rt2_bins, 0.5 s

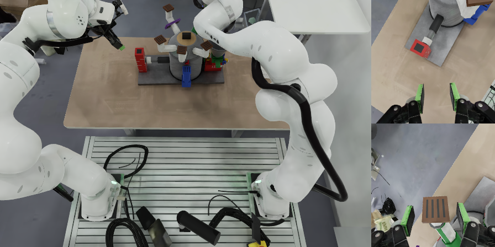R 731 -102 285, 59 -9 -80, -70 -56 -44, 65. L 504 287 302, 23 -28 -93, -83 -55 -3, 41. Camera -192 25 1009, 43 -2 -91, 0 -100 2

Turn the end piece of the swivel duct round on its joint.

0 116 107 165 134 123 169 37 128 128 128 128 128 128 128
